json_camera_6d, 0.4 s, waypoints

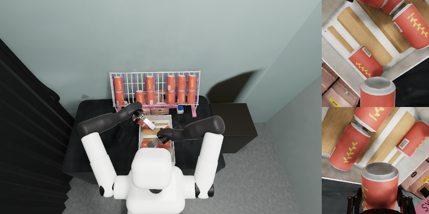R 30 201 1241, 0 7 100, -61 -79 6, 63. L -164 101 1298, -2 33 94, -64 72 -26, 63. Camera 1324, 0 -54 -84
{"right": {"position": [0.030, 0.201, 1.241], "rotation": [-0.793, 0.608, -0.037, -0.609, -0.791, 0.056], "gripper": 0.063}, "left": {"position": [-0.164, 0.101, 1.298], "rotation": [0.766, 0.612, -0.197, -0.643, 0.720, -0.263], "gripper": 0.063}}

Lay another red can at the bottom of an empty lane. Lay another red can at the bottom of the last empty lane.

{"right": {"position": [0.024, 0.076, 1.239], "rotation": [-0.524, 0.844, 0.112, -0.852, -0.520, -0.064], "gripper": 0.051}, "left": {"position": [-0.206, 0.039, 1.257], "rotation": [0.498, 0.867, -0.032, -0.865, 0.493, -0.093], "gripper": 0.050}}
